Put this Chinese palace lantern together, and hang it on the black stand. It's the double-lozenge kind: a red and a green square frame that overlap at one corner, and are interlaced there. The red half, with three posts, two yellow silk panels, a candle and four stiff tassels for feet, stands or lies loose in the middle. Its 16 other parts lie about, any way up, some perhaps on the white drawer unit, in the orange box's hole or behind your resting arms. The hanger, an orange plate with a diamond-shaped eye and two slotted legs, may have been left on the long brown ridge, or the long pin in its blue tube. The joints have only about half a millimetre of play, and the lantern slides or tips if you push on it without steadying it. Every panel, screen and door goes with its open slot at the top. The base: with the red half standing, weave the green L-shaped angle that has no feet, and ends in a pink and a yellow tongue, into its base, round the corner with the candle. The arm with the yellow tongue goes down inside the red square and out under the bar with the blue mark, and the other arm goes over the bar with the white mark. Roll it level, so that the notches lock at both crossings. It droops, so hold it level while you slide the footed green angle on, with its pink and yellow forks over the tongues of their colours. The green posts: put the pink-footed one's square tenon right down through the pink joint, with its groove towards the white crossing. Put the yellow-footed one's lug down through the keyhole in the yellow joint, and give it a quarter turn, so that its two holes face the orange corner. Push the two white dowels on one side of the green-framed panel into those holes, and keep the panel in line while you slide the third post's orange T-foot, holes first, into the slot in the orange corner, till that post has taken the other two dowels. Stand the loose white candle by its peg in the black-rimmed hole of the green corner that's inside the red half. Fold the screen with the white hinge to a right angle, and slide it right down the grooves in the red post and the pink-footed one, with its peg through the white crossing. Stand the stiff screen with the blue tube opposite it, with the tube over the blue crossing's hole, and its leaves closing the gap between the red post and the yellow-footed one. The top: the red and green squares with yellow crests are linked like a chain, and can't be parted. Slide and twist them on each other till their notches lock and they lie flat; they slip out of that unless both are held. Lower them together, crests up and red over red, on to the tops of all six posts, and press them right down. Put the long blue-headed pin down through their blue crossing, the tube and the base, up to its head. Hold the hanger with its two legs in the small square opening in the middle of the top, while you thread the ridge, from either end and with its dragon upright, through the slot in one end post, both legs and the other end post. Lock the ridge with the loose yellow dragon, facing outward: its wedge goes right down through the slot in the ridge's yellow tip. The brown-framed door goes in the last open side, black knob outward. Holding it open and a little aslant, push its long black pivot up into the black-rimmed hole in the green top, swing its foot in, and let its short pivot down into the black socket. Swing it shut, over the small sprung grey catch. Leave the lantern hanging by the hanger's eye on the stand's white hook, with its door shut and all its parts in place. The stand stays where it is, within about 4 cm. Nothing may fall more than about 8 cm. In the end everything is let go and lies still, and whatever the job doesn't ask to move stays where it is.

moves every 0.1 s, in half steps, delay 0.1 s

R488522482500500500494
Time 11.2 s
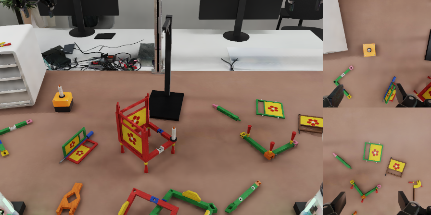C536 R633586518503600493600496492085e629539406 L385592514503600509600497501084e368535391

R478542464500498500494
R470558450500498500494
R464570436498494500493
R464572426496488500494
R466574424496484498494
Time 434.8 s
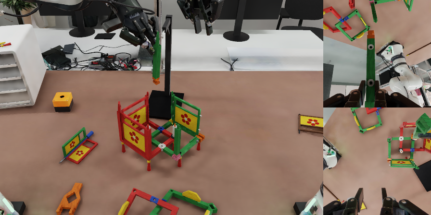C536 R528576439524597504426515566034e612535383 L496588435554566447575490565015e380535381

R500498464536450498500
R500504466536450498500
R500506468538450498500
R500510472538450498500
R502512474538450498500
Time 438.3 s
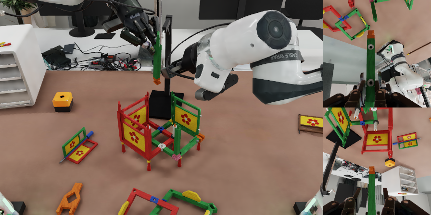C536 R503598426450558565425508434036e644538349 L496588435554565447576490565015e380535382

R510498502
R504498500
hold
R494502500
R494502500
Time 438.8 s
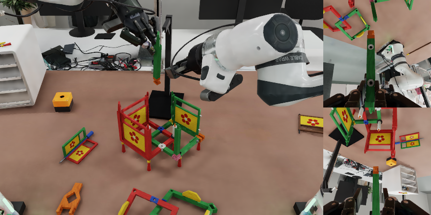C536 R506597426450556566425510434036e646540346 L496588435554565447576490565015e380535382

R494502500
R494502500
R494502500
R494502500
R494502500
R494502500
R484512514
R472522526
R462532538496502498500
R454536542494504498500
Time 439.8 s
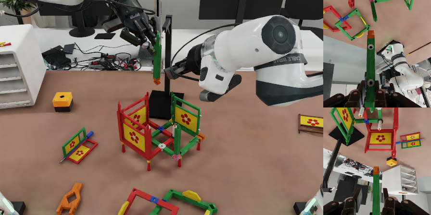C536 R505599428450556566426511434036e644539347 L496588435554565447576490565015e380535382

R456528534494502500500
R458522528
R464518522
R468514520496502502500
R472512516
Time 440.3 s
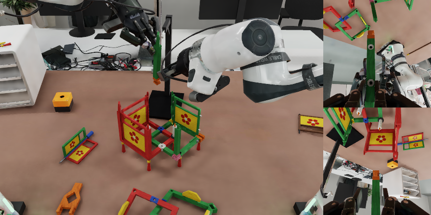C536 R500604434451558566425511434036e635537351 L496588435554565447576490565015e380535382

R474508514
R476508512
R478508512
R478510512
R480508510
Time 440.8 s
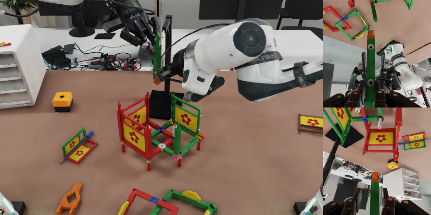C536 R498606436452558566425511435036e631536353 L496588435554565447576490565015e380535382

R482504508
R486500504
R488498502
R488498500
R490498500
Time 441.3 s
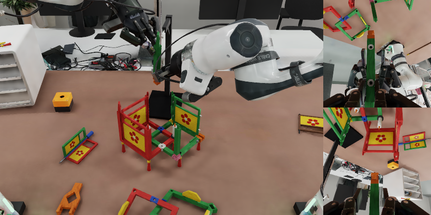C536 R496607438452558565425511435036e629535354 L496588435554565447576490565015e380535382

R490500500
R492500500
R496500502
hold
hold
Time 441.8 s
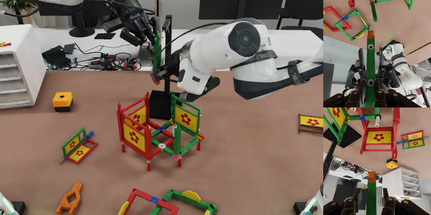C536 R495607437451558565425510435036e628535355 L496588435554565447576490565015e380535382

hold
hold
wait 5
R504500500500502498464
R504500500500502498464
R502500498500500498465
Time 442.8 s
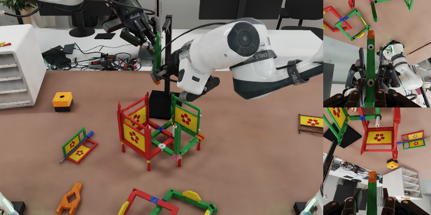C536 R495607438452558565425510435028e628535356 L496588435554565447576490565015e380535382

R500498496500500500479
R500498496500500500484
R500498496500500500484
R500498496500500500484
R500498496
R500498496
R500498496
R500498496
R500498496
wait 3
L502500502500498500514
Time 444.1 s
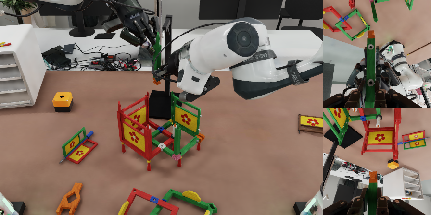C536 R495607438452558565424510435016e628535356 L496588435554565447576490565015e380535382

L502500502500498500514
L502500502500498500514
L502500502500498500506
R504500506
R504500508
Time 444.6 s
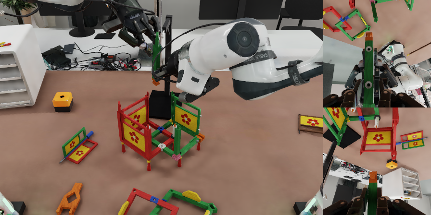C536 R495607437451558565425510435016e628535356 L496588435554565447576490565029e380535382

R504502508
R504502508
R504502508
R504502506
R502502504
hold
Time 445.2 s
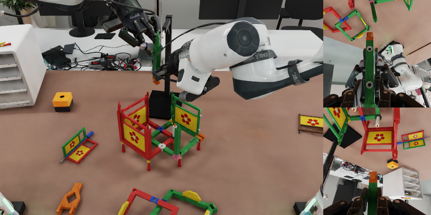C536 R495607437452558565424510435016e628535356 L496588436554565447575490565029e380535382

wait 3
L490486510
L478470522
L466458532
L458444538
L454438538
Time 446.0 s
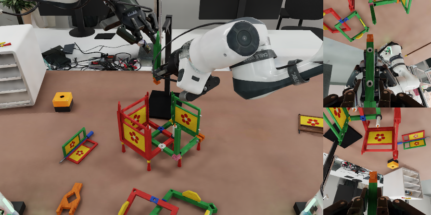C536 R495607438452558565424510435016e628535356 L494586439555565448574490566029e380535382

L454438538
L466456526500506502500
L476472514500506504500
L486486504498506504500
L490494500498506504500
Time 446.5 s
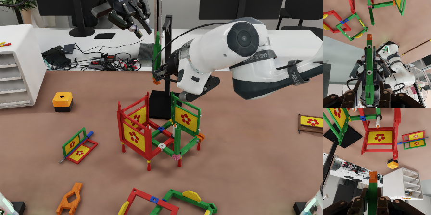C536 R495607438452558565424510435016e628535355 L488578444557565449573488567029e379535383

L490496500498506504500
L490496502498508502500
L494494502498506502500
L498494504
L500496506
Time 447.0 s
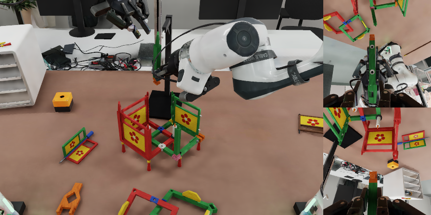C536 R495607438452558565424510435016e628535355 L487578443554566448575490566029e379535383

L502498504
hold
hold
L504500496
L504500496
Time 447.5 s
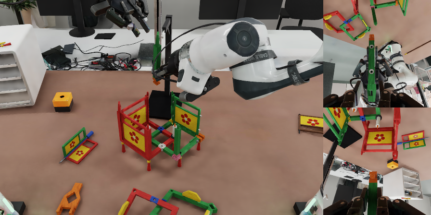C536 R495607438452558565424510435016e628535355 L487577445554565447575490565029e378535386

L504500494
L502502496
hold
hold
hold
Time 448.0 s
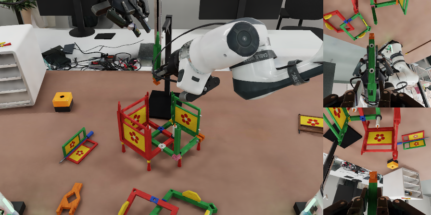C536 R495607438452558565424510435016e629535355 L487577444554565446576490565029e378535386

hold
R500454500 L482464514504496506500
R502410500 L466426528506494510500
R510382498510492494490 L440434540510492516500
R520374494518484486490 L420458546512492518500
R524402490518484484490 L422486540510494516500
R530430488518484482490 L434530526508494514500
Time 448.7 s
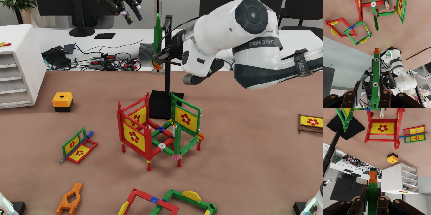C536 R496592438450556566428516432016e634536354 L480570449550572452574493567029e378535386

R530452490518482482490 L448558514506494512500
R530464490518482480490 L454580504506494510500
R536476492518480478490 L458598500508496510500
R538484490518480478490 L460608500510496508500
R540488490520480480490 L464610500512496508500
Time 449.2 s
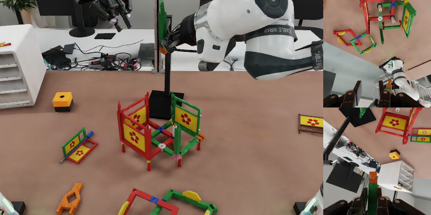C536 R500582438447552567439532427016e642537352 L473579452546576454573498569029e378535385

R542492488520478480490 L466612500512494506500
R542494488520476480490 L468612498512494506500
R542494490522476480490 L468612496512496506500
R540500490522476480490 L472612494512496506496
R540504488522476480490e566512530 L476612492512496506500
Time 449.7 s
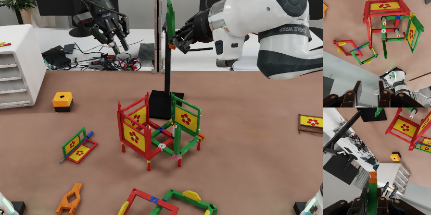C536 R507579438444549567453548426016e649539351 L469597453543579457571500571029e379534380

R540508488520476480490e570512540 L480610490512498506500
R540516486518474480490 L484612488512498506500
R540524488516472480490 L486610486510498506500
R542530488518472480490e570518544 L486610486510498506500
R544548484516472482490e570520548 L490610484510498506500
